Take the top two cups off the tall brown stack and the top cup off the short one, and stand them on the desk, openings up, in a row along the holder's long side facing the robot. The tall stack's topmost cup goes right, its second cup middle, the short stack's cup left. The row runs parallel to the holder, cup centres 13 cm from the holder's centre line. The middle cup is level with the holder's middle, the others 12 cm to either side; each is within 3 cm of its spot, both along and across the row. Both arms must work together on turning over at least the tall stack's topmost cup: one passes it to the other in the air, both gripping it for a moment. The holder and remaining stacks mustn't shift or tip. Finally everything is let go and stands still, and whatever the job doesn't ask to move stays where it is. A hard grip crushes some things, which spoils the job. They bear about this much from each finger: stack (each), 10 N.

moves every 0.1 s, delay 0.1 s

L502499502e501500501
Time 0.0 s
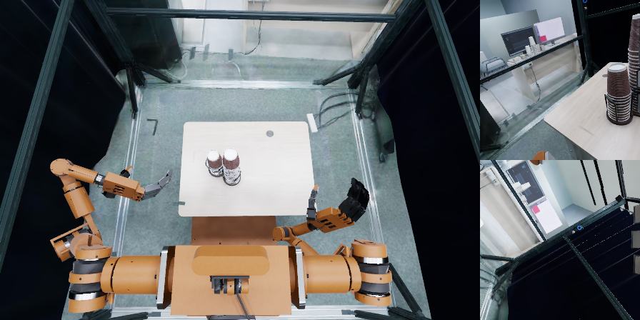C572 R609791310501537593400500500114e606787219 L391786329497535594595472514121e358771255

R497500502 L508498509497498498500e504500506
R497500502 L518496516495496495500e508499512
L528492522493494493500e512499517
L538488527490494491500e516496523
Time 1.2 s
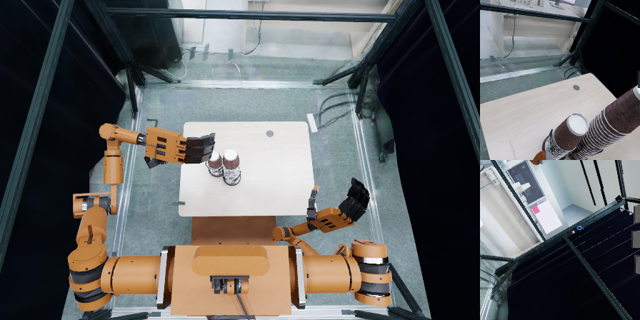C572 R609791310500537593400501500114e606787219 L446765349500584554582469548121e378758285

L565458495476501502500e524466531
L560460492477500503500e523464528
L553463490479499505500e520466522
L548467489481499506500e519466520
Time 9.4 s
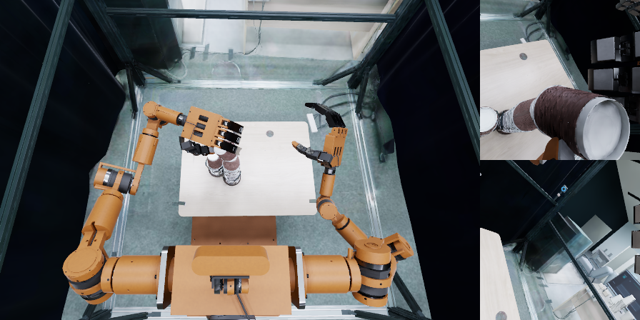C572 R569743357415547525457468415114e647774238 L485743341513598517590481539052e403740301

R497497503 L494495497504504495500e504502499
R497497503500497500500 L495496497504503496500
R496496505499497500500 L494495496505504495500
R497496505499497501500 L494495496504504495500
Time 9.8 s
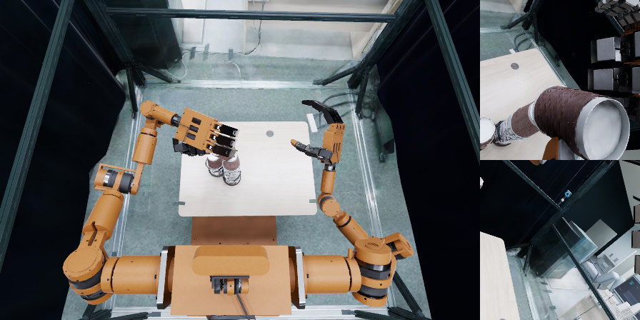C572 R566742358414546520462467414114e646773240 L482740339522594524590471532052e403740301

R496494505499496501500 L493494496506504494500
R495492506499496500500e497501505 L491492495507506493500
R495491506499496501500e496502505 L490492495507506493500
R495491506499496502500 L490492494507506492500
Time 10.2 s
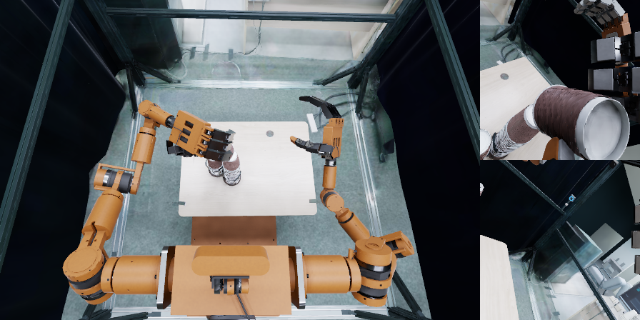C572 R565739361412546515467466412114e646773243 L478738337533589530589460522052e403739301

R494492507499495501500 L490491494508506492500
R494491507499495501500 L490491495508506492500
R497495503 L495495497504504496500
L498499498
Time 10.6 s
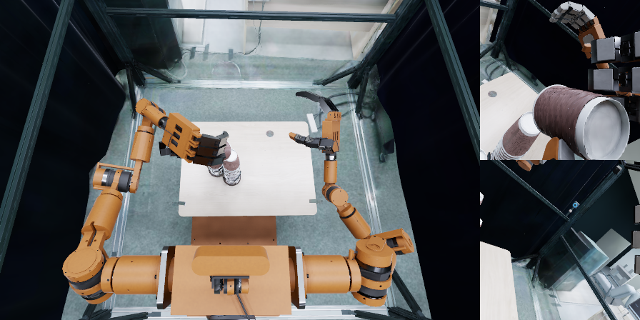C572 R563736363411544509473464411114e646772246 L475735335545582537585449510052e403737302

L500500500
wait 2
R495503500499499500500e497502501
R482513500496496499500e489507501
R464524498493491499500e478513502
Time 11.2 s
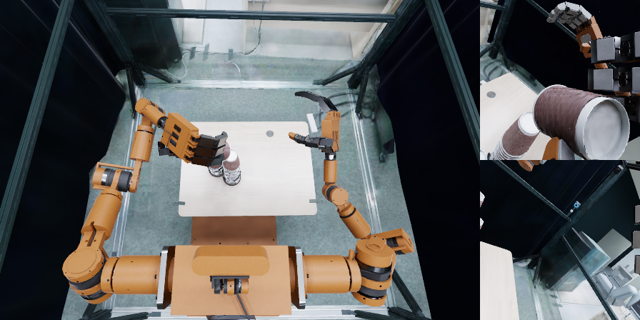C572 R562736363411545508473463411114e646772246 L474734335546581536585448508052e403737302

R448529493491487501500e467517501
R435529485491484502500e458520500
R428522477494481505500e452520497
R426510471497480507500e447518495
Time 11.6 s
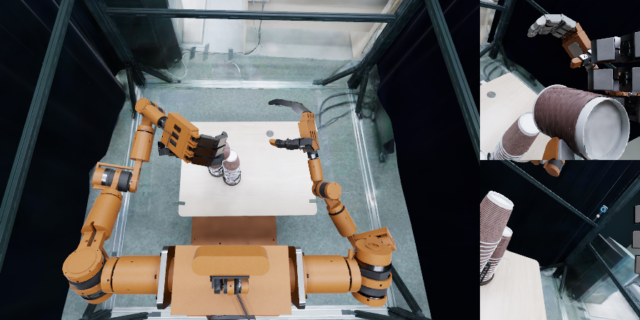C572 R538749359412544484492452413114e631780246 L474734335546581536585448508052e403737302

R430499466499481508500e445515492
R438485464502483513500e446511490
R451476467504486515500e450508489
R464474473504489514500e458504490
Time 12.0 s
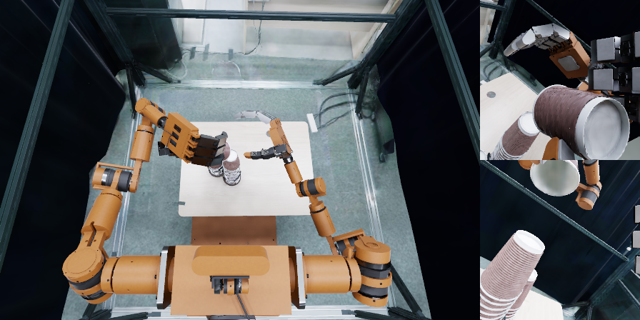C572 R510748345414533461521454414114e610785243 L474734335546581536585448508052e403737302

R475481481504494509500e468501493
R487488489503497505500e482500495
R496494496501499503500e493500498
hold
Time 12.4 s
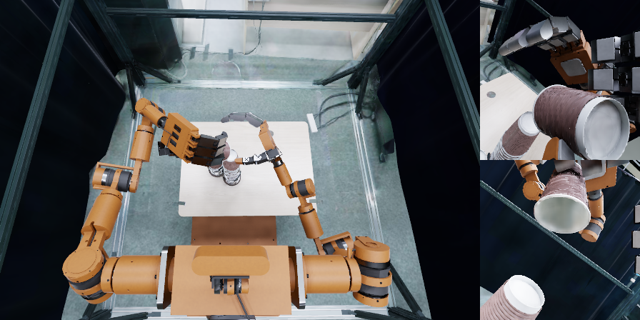C572 R501741338414525455533462414114e597786240 L474734335546581536585448508052e403737302

hold
hold
hold
hold
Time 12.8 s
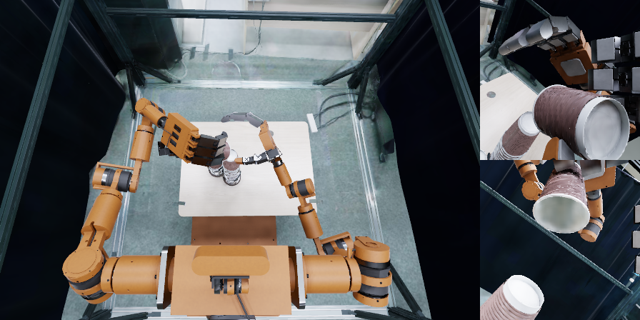C572 R501741338414525455533462414114e597786240 L474734335546581536585448508052e403737302

hold
R495503497
R491505494
R489505493
R489505493
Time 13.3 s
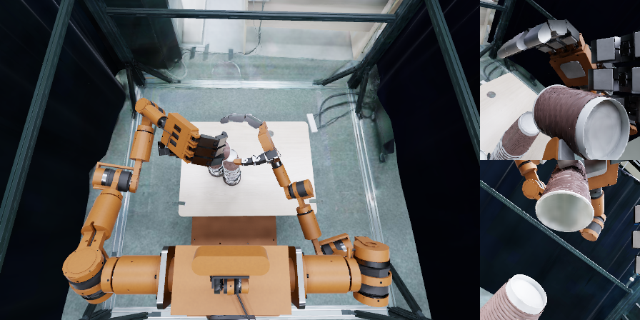C572 R499742337414525456533461414114e595786238 L474734335546581536585448508052e403737302

R489506494499501500494
R489505495499501500494
R494503497
R495502497500500500494
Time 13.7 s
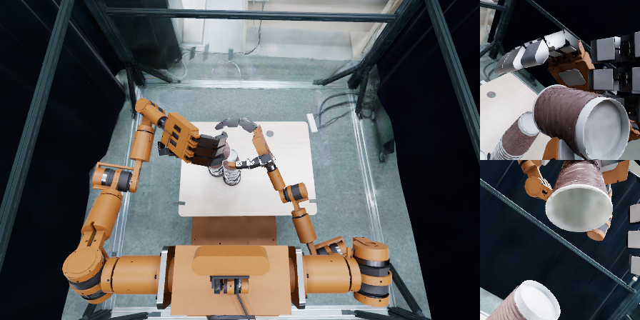C572 R495744334414525456532461414109e590786235 L474734335546581536585448508052e403737302

R492503497500500500495
R492503497
R493503498500500500494
R493503498500500500495
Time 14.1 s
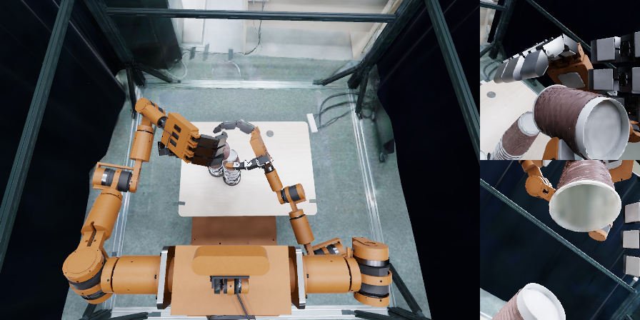C572 R492746333414525456532461414100e587786233 L474734335546581536585448508052e403737302

R494503498
R494501498
R495502499500500500495
R495502499500500500495
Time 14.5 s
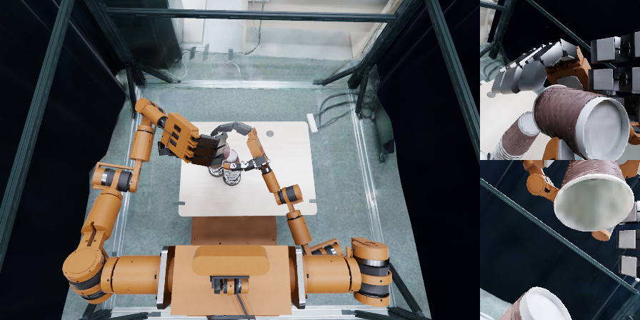C572 R490747332414525456532460414097e585786232 L474734335546581536585448508052e403737302

R496502499
R496501499
R496501499
R497501499
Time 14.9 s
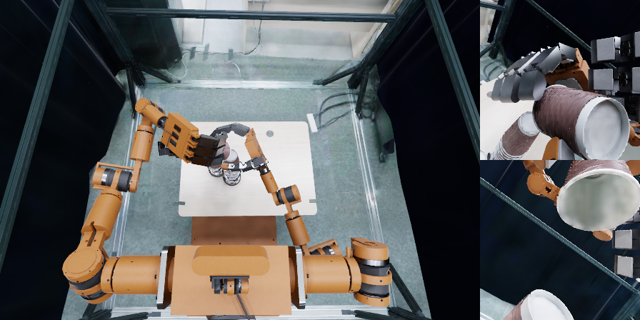C572 R487747332414525456532460414092e583785232 L474734335546581536585448508052e403737302

R498501499
R498500501500500500488
R499499502500500500488
R499499502
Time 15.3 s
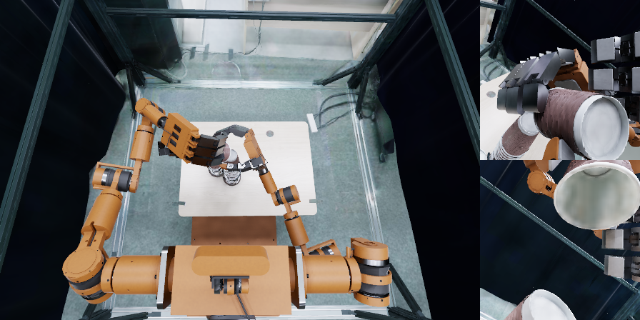C572 R487748332414525456532460414079e582785231 L474734335546581536585448508052e403737302

R499499501
R499499501500500500488
R499499502500500500488e504501505
R499498502e505501506
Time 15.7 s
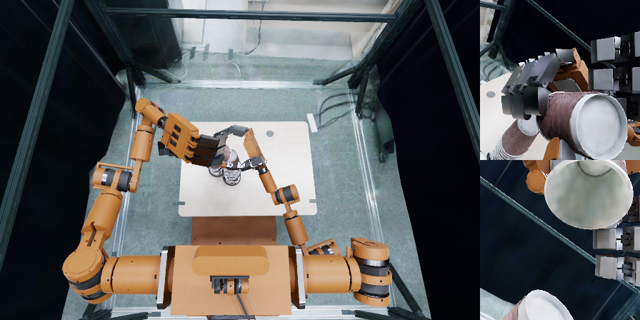C572 R486748333414525457532460414067e582785232 L474734335546581536585448508052e403737302

R499498501
R499499501500500501488
R499499502500500501488
R499499502
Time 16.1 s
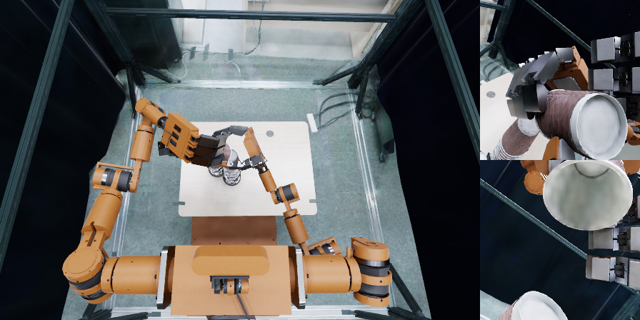C572 R486747334413524456532460414056e582785234 L474734335546581536585448508052e403737302

R499499502
hold
hold
hold
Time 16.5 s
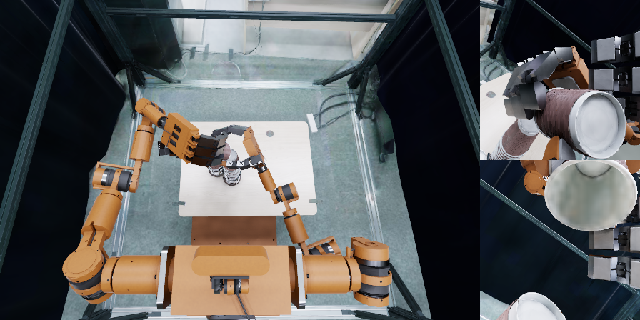C572 R486747334413524456532461414055e582785234 L474734335546581536585448508052e403737302

hold
L500500501500500500521
L499500501500500500521
L496501503500500500523
L495502504500500500518
L494497501500500500509
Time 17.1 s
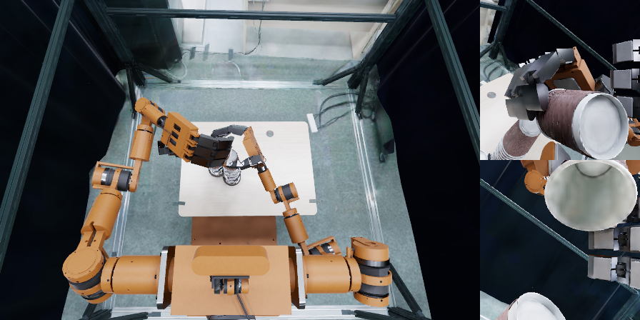C572 R485747334413524456532461414055e582785234 L473734336546581536585448509089e403736303

L493493497
L493492496500500500505
L493492496500500500505
L493492496
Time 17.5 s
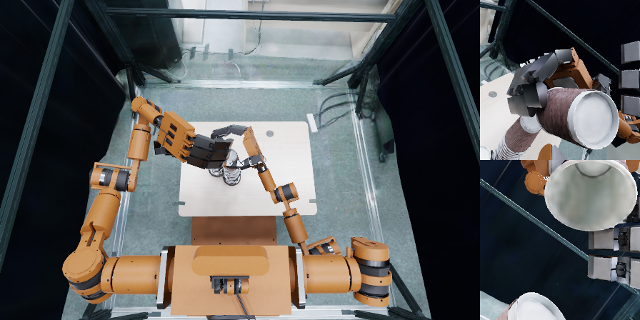C572 R485747334413524456532461414055e582785234 L471732335546581537585448508098e402736303

L493492496
L493492496
L493492496
L493492496
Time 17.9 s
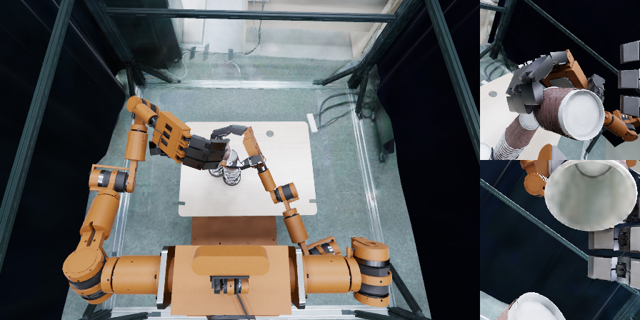C572 R485747334413524456532461414055e582785234 L468728332546581537585448508097e399738302

L493492495
L493492495
L493492496
L496495498
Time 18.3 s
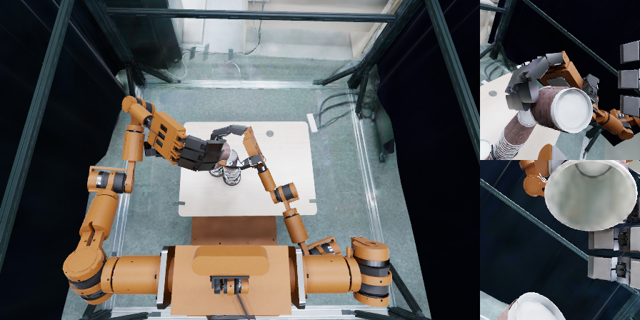C572 R485747334413524456532461414055e582785234 L465725330546581537585448508097e398739301

hold
hold
hold
R499502498501500498500e503501501
R495507494504500494500e504501501
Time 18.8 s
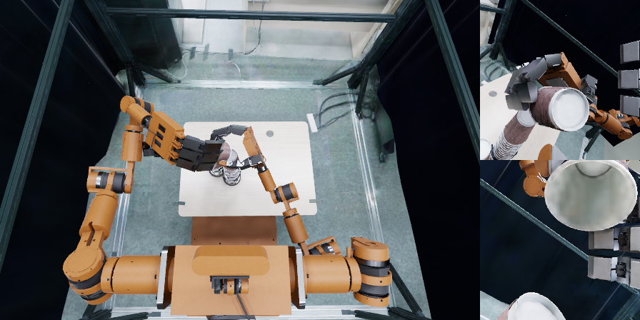C572 R485747334413524456532461414055e582785234 L464724330546581537585448508097e397739301

R489514489509500489500e504501501
R483523485514499484500e504501502
R481530481519499480500e505501503
R480539477523499475500e507501502
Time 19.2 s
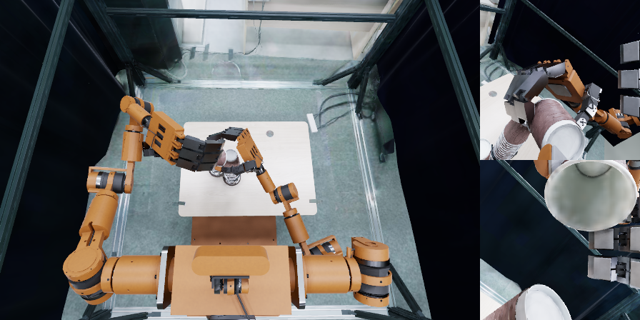C572 R481754329420547463525470408055e584785235 L464724330546581537585448508097e397739301

R481546476526497473500e508502502
R484553476529496471500e508502503
R489558476532495470500e509502502
R495562477533493469500e510502502
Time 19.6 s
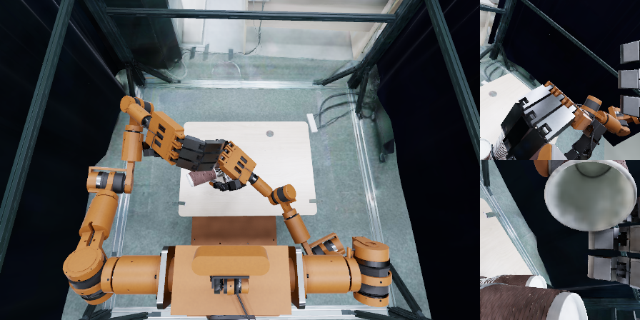C572 R473775319449585488523500403055e587786236 L464724330546581537585448508097e397739301

R502566479534491469500e511502503
R509567483535490469500e511502503
R515565486534488470500e510501503
R520562489533486471500e510501503
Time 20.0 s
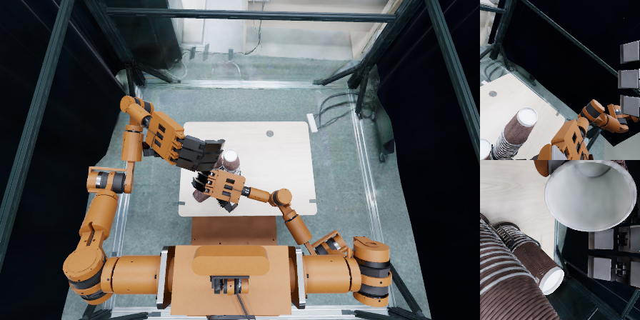C572 R475802311491594533544533416055e591787237 L464724330546581537585448508097e397739301

R524557492531485472500e510501503
R527551495528485474500e509501502
R528544497525485477500e509501502
R527537499521486480500e508500502
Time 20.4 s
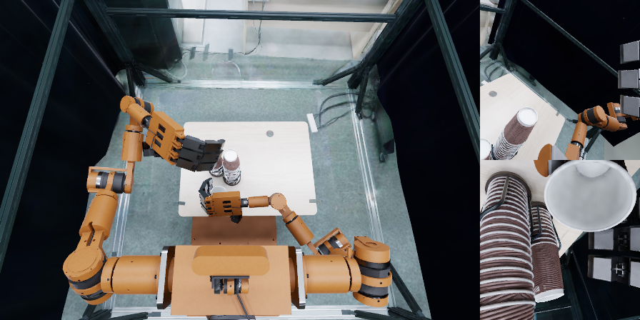C572 R483823308511573568571542444055e595787238 L464724330546581537585448508097e397739301

R525531500517488483500e507500502
R521524501514490486500e506500501
R516517501510492490500e504500501
R510509501506495494500e502500501
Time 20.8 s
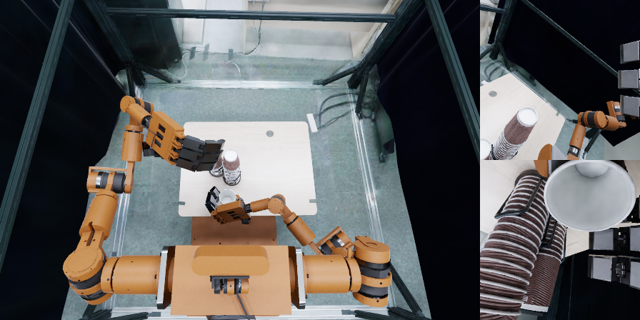C572 R495838308512547588590532471055e598787239 L464724330546581537585448508097e397739301

R504503500502499498500e501500500
hold
hold
hold
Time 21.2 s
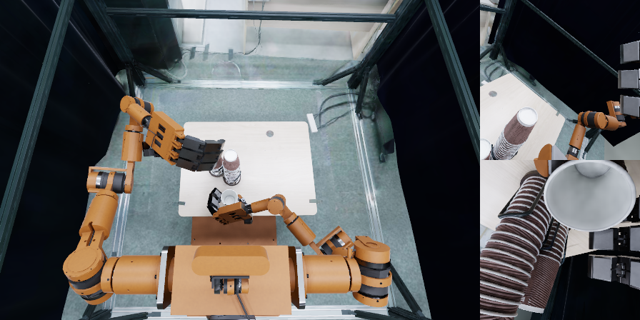C572 R496839308511543590592530474055e598787239 L464724330546581537585448508097e398739301

hold
L505504503497498502500e501501500
L518515511490494507500e506502499
L534531519482489514500e512502499
L545547523476485521500e516503498
L548560525475483525500e518503498
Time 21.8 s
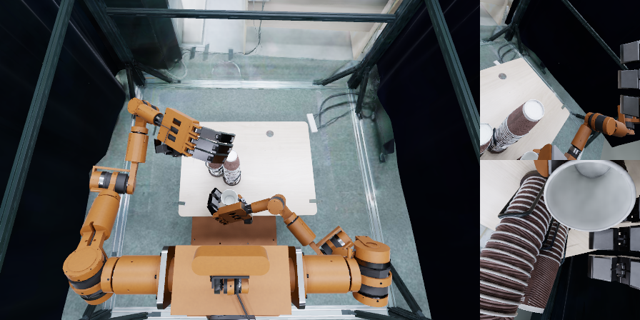C572 R496839308511543590592530474055e598787239 L474733336529593524589465527097e400740301

L544567523478483525500e518502497
L536566519482483523500e516503497
L525557513486486519500e512503497
L513537507492492512500e508501498
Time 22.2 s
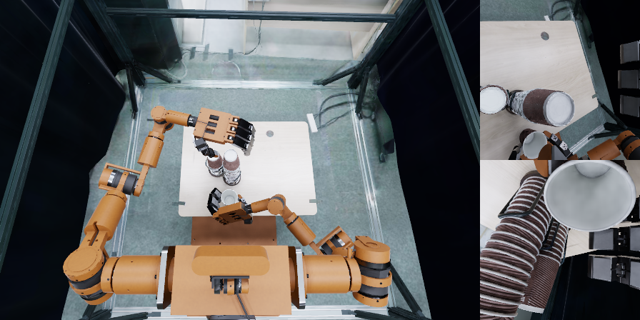C572 R496839308511543590592530474055e598787239 L489757345495600498585505553097e407741300

L504514503498497505500e504500500
L501502500
hold
hold
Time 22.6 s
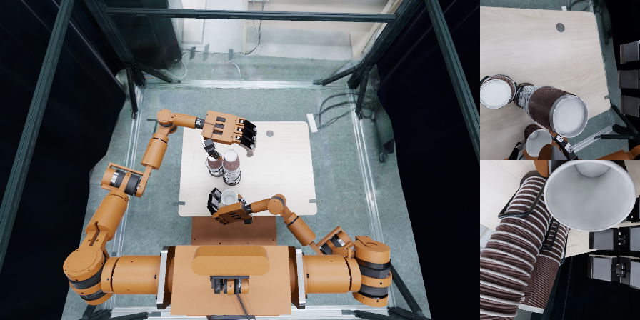C572 R496839308511543590592530474055e599787239 L492767346485598491580518557097e409742299

hold
R502503503 L499505500
R504507506 L498510501
R504509506499500499500 L498513501
R503509505 L498512500
